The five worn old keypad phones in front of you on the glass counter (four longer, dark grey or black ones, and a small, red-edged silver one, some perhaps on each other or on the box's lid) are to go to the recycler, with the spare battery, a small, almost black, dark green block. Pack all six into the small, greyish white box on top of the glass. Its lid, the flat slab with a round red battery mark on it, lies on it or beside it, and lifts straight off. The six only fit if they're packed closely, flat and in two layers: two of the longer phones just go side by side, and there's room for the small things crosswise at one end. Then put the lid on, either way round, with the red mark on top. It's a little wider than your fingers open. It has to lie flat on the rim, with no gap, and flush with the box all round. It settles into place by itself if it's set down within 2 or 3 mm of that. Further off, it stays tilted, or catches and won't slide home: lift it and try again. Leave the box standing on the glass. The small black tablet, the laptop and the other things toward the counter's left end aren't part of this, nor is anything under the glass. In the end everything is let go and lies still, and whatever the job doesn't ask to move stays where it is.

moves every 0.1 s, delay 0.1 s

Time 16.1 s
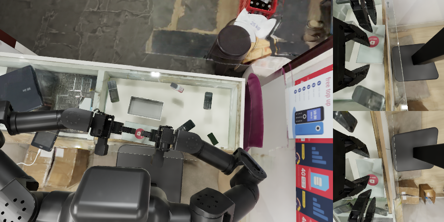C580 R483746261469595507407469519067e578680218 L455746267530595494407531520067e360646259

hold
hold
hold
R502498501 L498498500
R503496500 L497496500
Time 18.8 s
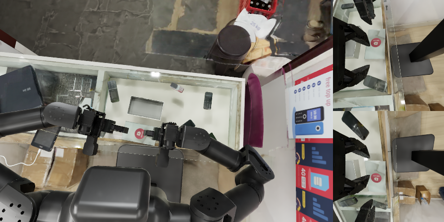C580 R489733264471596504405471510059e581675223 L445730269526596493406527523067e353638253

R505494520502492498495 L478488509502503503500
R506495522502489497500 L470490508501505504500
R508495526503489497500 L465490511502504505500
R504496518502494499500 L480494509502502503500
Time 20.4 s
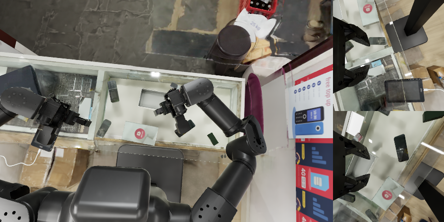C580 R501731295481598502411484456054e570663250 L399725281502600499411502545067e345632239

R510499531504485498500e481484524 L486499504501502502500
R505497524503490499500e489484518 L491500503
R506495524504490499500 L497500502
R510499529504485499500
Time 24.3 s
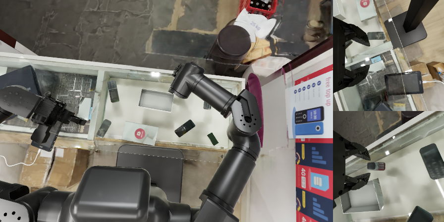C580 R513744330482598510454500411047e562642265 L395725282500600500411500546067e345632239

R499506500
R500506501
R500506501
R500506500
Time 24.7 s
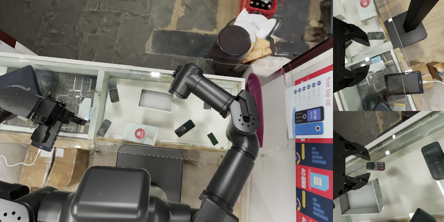C580 R513746330482598510454500411047e561643265 L395725282500600500411500546067e345632239

R500505500
R501503500500501500471
R501501500500501500471
R500500501500500500478
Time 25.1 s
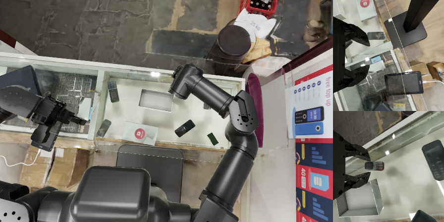C580 R513747331482598510454500411037e561644265 L395725282500600500411500546067e345632239

R500500499500500500487
R500500499500500500487
R501500499500500500487
hold
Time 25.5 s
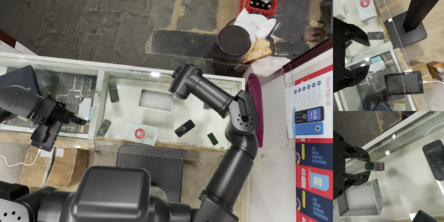C580 R512747331482598510454500411033e561644265 L395725282500600500411500546067e345632239

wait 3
R500495500
R499491500
R495477500499504501490
R492466500499507503490
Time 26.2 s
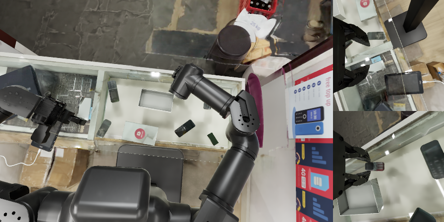C580 R513746329482598509453499412033e561643265 L395725282500600500411500546067e345632239

R486461502500511504490
R484464499498515505490
R478475497498516507490
R478486497498517507490
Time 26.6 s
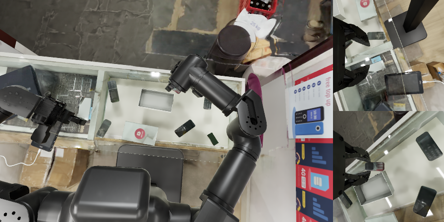C580 R508733328479597509438494422033e562641265 L395725282500600500411500546067e345632239

R477496493497518507490e499513497
R477499493498518508490e502513495
R480500495499518507490
R482501494499519507490
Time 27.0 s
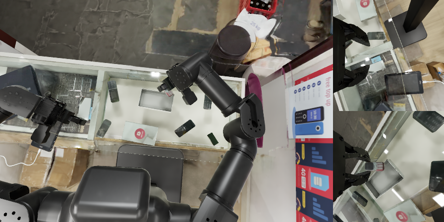C580 R499730325472595513421485440033e563647263 L395725282500600500411500546067e345632239

R481502493499518508490
R481502491499518508490
R482502491500518507490
R481502490500517507490
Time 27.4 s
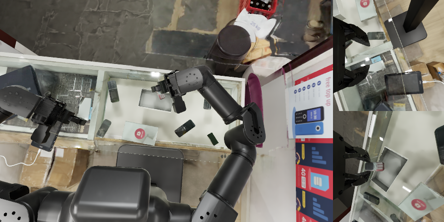C580 R492730323467592521410476464033e567655257 L395725282500600500411500546067e345632239

R481502490501517508490
R480502490502517508490
R482502489501516506490
R484502490501513505490
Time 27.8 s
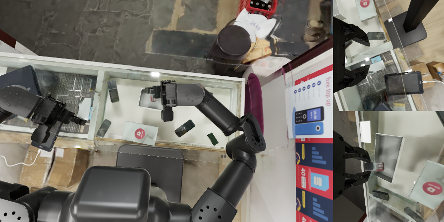C580 R483731320465588533406467489033e570665249 L395725282500600500411500546067e345632239

R486500493501510505490
R493500495501505503490
R495500497501505502490
R495499499501506502490
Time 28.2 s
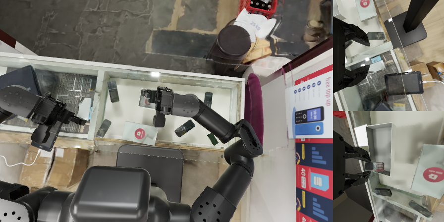C580 R480731317464586537407462497033e571670244 L395725282500600500411500546067e345632239

R492499497501506502490
R492498498502505502490
R492498498501504502490
R494499498501504502490
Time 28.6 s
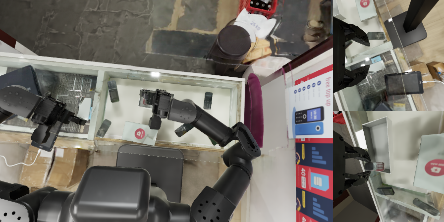C580 R478731317465584541408460504033e570673242 L395725282500600500411500546067e345632239

R494498499501504502490
R495499498
R497498500
R499497502
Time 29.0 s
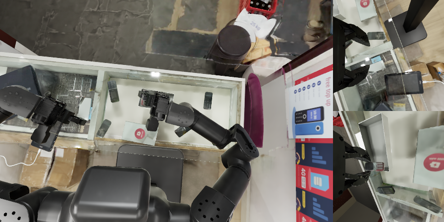C580 R476731316466583543409459507033e569675240 L395725282500600500411500546067e345632239

R499497502
R499498502
R499498501
hold
hold
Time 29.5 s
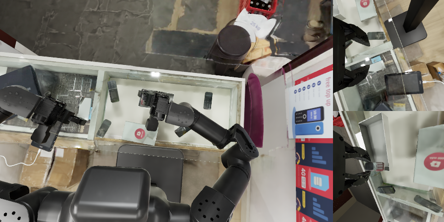C580 R476731316466583543409459507033e569675240 L395725282500600500411500546067e345632239

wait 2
R501501501
R502503502
R503509502
R503514502
R502518499
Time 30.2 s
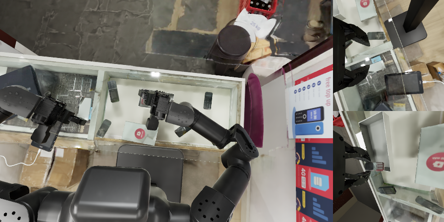C580 R477733318465583544409458508033e569675240 L395725282500600500411500546067e345632239

R501517498
R500515498500500500490
R500512498
R500510498
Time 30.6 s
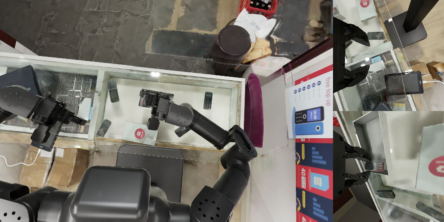C580 R477737318466583544409459507033e569676239 L395725282500600500411500546067e345632239

R500509498
R500509499
R499509498
R499506498
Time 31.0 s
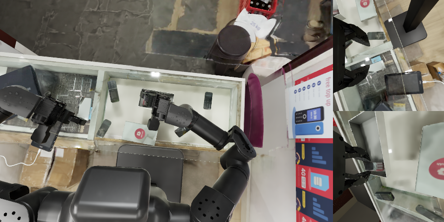C580 R477740318466583544409459508033e568677239 L395725282500600500411500546067e345632239

R499505498
R500505499
R500504499500500500514
R500502499500500500511
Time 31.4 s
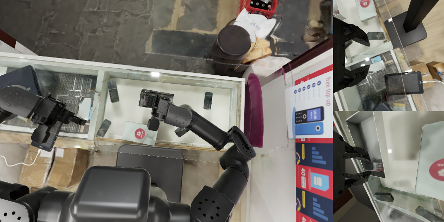C580 R477742318466583545409459508033e568677239 L395725282500600500411500546067e345632239

R499502498500500500509
R499502498
R499502498
hold
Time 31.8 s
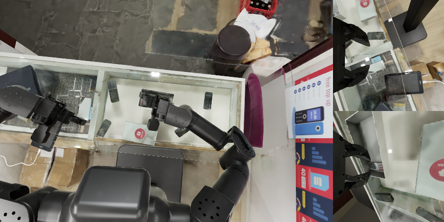C580 R477742317466583545409459508042e568678239 L395725282500600500411500546067e345632239

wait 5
R500496500
R500492500
R501482500
R503474502
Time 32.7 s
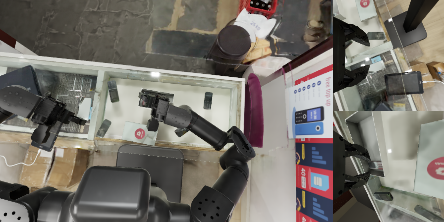C580 R477740316466583544409458508042e568677239 L395725282500600500411500546067e345632239

R511471498499498499500
R518472493498496498500
R528480490498496496500
R533488486497495496500
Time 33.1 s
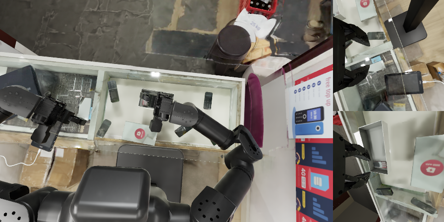C580 R481731313465585540409460505042e573673239 L395725282500600500411500546067e345632239

R530494487497495496500
R531495488497495496500
R532497485497494496500
R536498485497494496500
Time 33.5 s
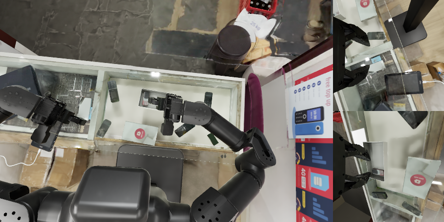C580 R492729306466588532406465499042e580666236 L395725282500600500411500546067e345632239

R524498491498497497500
R524498491498497497500
R527498484497494496500
R536498483497494495500
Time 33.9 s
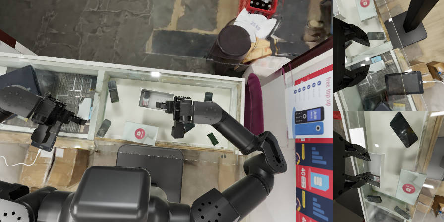C580 R503729299468592525405469492042e586660233 L395725282500600500411500546067e345632239

R523498491498497497500
R523499490498496496500
R528499485497494495500
R535499483497494495500
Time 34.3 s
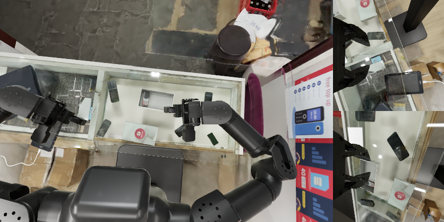C580 R511729294471594519405473487042e590656230 L395725282500600500411500546067e345632239

R523499491498497497500
R524499490498496496505
R528499484498494495505
R535499482498494494500
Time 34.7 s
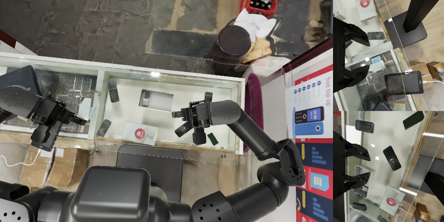C580 R523729287476596513405479479046e593651227 L395725282500600500411500546067e345632239

R523499489499496496500
R522498490499496496500
R527499484498493495500
R534499482497493494500
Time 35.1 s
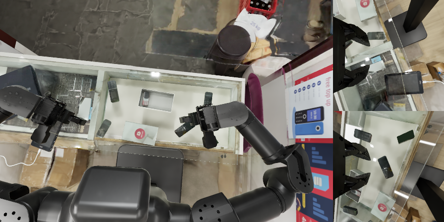C580 R532729282480598509405483473047e595648224 L395725282500600500411500546067e345632239

R522498490498496497500
R522498490499496496500
R528499485499494495500
R533499482499493494500
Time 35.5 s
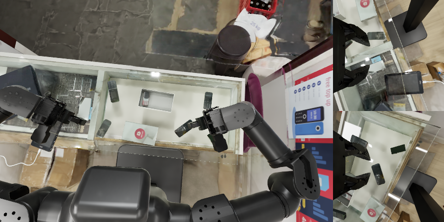C580 R543729275486599504407488464047e597644221 L395725282500600500411500546067e345632239

R522498489499496496500
R521502488499496496500
R526505485499494495500
R528506483499493495500
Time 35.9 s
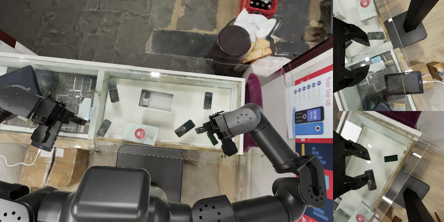C580 R552730270491600502410493458047e599642218 L395725282500600500411500546067e345632239

R518503489499496497500
R514504491499497497500
R513507492500497497500
R513507492500497498500
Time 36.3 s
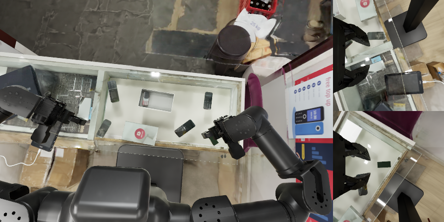C580 R559732266496600500412497452047e600640214 L395725282500600500411500546067e345632239

R510505493500498498500
R509504495500498498500
R507503497
R505503497e501493498
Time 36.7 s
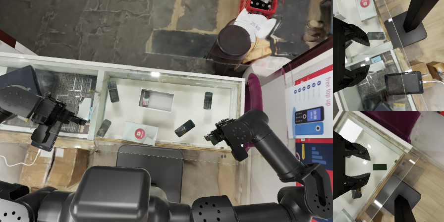C580 R563735264499600500414499449047e601639212 L395725282500600500411500546067e345632239

R505503498500499499500e501493499
R506502499
R505502500
R504502498500499499500
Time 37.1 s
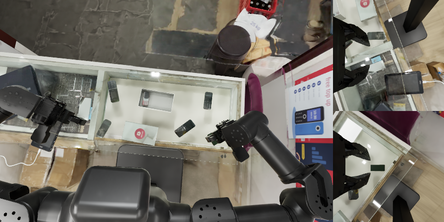C580 R565736263499600500415499448047e601637211 L395725282500600500411500546067e345632239

R502501498
hold
hold
hold
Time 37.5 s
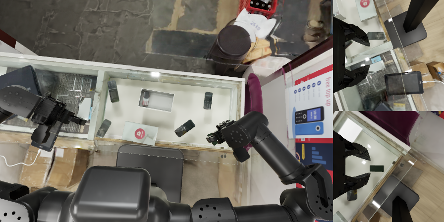C580 R566737262500600500415500447047e601637211 L395725282500600500411500546067e345632239

hold
R499503500
R497506499
R495512499501501500500
R496514499
R497513497
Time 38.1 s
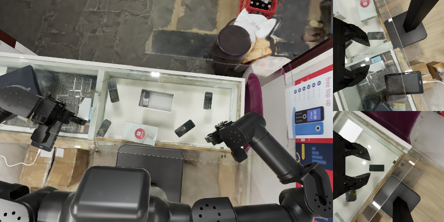C580 R564740262501600501415501448047e601638212 L395725282500600500411500546067e345632239

R498507499
R498506500
R499507501
R499508500
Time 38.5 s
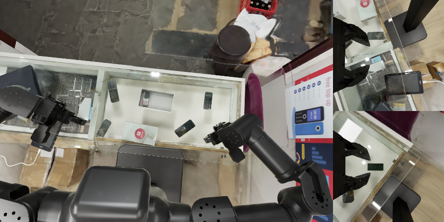C580 R564743262501600500415501448047e600640212 L395725282500600500411500546067e345632239

R499507499
R499507499
R499506500
R499505500
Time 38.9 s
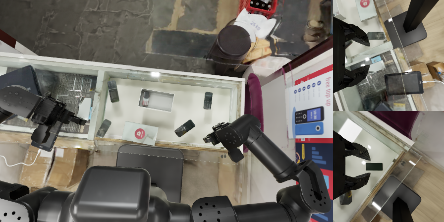C580 R564746261501600500415501448047e600641212 L395725282500600500411500546067e345632239

R499503501500501500468
R500501500500501500468
R500500501500500500475e501496501
R500500500500500501488
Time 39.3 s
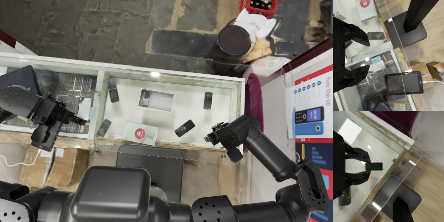C580 R563747261501600500414501448029e600641213 L395725282500600500411500546067e345632239

R500500500500500501487
R500500500500500500487
hold
hold
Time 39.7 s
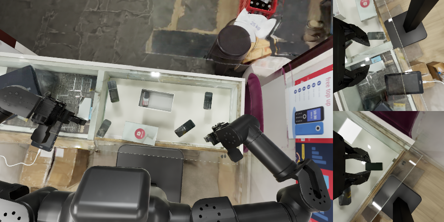C580 R563747262500600500415500448029e600640213 L395725282500600500411500546067e345632239

hold
hold
R500496501 L505502499
R499492501 L510503498
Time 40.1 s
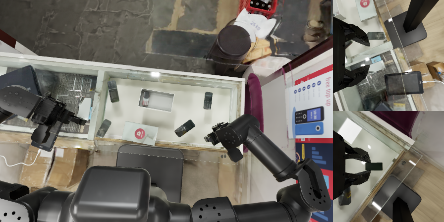C580 R563746261500600500415500448029e600640213 L396725282500600501411500546067e345632239

R494481506500502501490 L522507495
R490472510500503501490 L531511493
R495480512 L521508493
R489484514501503501490 L520510492
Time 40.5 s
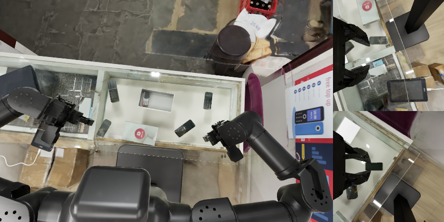C580 R560739263499600499413498450029e600639215 L405728281500600501411500547067e347633244

R482482514500505502490 L526514494
R479480518500505503490 L531517490
R477485520499505503490 L525516491
R473490522499506503490 L521516492
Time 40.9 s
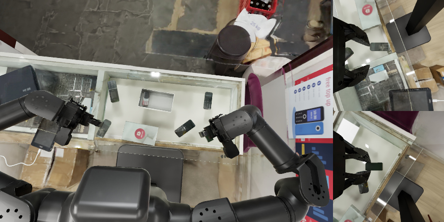C580 R552732268495600497410494457029e598640221 L416733280500600501411500546067e351635250

R470493522499506504490 L519515494
R470496522499506504490e491501523 L513512495
R470498522500507504490e490501523 L507509496
R470498523500507503490 L505508497
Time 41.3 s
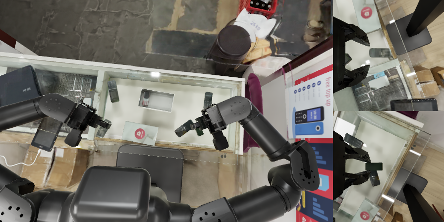C580 R541731275489599496407488465029e595642228 L421737279500600501411500546067e354637255

R481499515500504502490 L503506498
R480499514499504503490 L501503498
R474499518499506504490 L499502499
R468499522499507504490 L499501498
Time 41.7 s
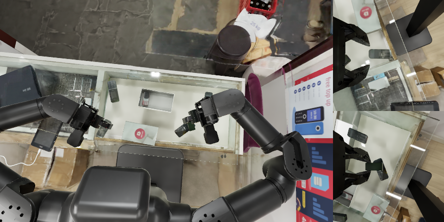C580 R530730282483599496405483475029e591644235 L423738278500600501411500546067e355637256

R480500513500504502490 L499501498
R480500513500504502490 L500501498
R474500517500506503490
R468499520499506504490
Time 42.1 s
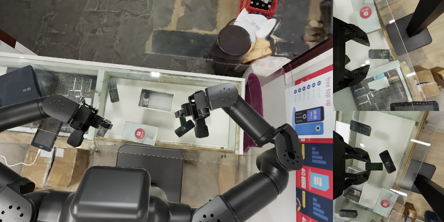C580 R521730288480598497404479481029e588646240 L423739278500600501411500546067e355637256

R480500513499504503490
R480500514500504503490
R474499518500506504490
R466499520500507505490
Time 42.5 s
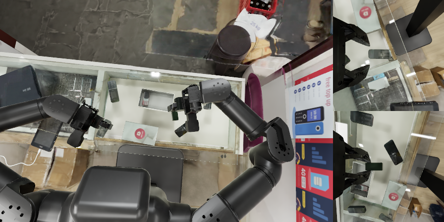C580 R512730294475597497404475489029e583648245 L422739278500600500411500546067e355638256

R478499513500504503490
R479499512500504503490
R474499517500506504490
R467499520500507505490
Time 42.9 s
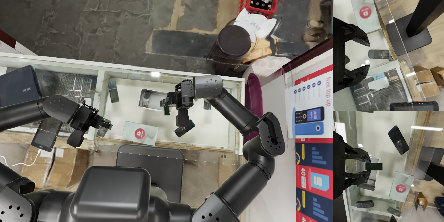C580 R500730301469595500405469498029e578651250 L422739278500600500411500546067e355638256

R478499513500504503490
R478499513500504503490
R473499517500507504490
R469499518500506505490
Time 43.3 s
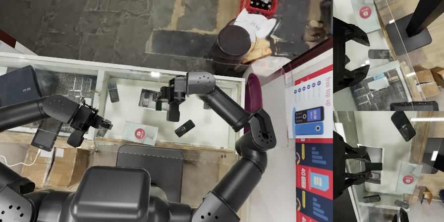C580 R491730308465594503407465506029e573653253 L422739278500600500411500546067e355638256

R478500511500504503490
R483501510500504502490
R485501510501503502490
R486501509501503502490
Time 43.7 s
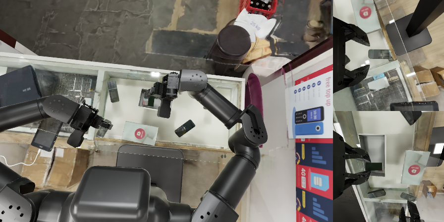C580 R483731312461592505409461511029e568655256 L422739278500600500411500546067e355638256

R488501507500503502490
R490501506
R492500506500501501490
R495499504e496505500
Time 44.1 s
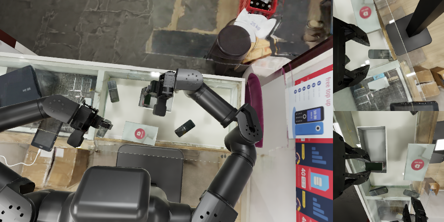C580 R479732314460591506409460513029e566657257 L422739278500600500411500546067e355638256

R496500503501501501490e497506499
R495502503
R494502503500501501490
R494501504500502501490
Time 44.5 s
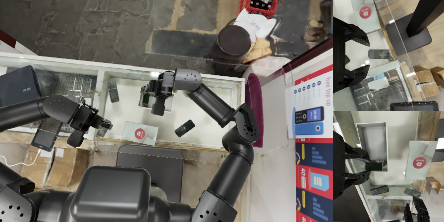C580 R477732315459591507410459514029e564658257 L422739278500600500411500546067e355638256

R496501503
R498500501
hold
hold
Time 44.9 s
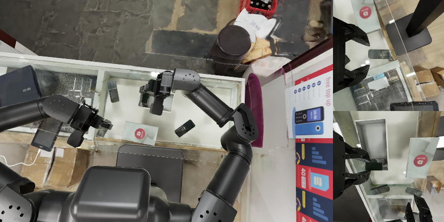C580 R476733316459591507410458515029e564659257 L422739278500600500411500546067e355638256

R500498501
R500498501
R500499501
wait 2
R500502500 L501503500
R499505500 L502507500
R499511499 L503512500
